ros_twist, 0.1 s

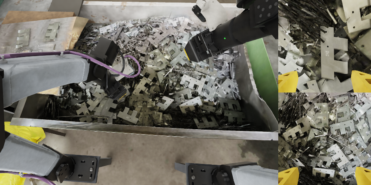R 355 -151 306, 40 28 -87, 57 -82 0, 65. L 305 123 111, 21 -14 -97, -74 -66 -7, 63. Camera 53 -3 661, 38 5 -92, 7 -100 -3

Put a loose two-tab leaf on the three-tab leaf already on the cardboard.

right_twist: {linear: {x: 0.000, y: 0.000, z: 0.000}, angular: {x: 0.00, y: 0.00, z: 0.00}}
right_gripper: {position: 0.066}
left_twist: {linear: {x: -0.013, y: 0.018, z: -0.044}, angular: {x: 0.05, y: 0.12, z: 0.01}}
left_gripper: {position: 0.063}
